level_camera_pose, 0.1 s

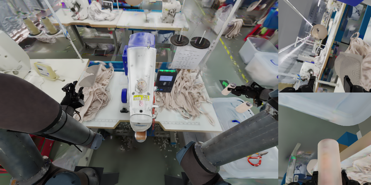R 670 648 494, -33 58 74, -92 0 -40, 42. L -392 521 432, -3 11 99, 26 96 -10, 50. Camera 745, -2 81 58, 100 2 0
R667662373467558574408500460042 L402630358497511599526596490050

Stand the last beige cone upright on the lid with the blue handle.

R671686358471558576406499465002
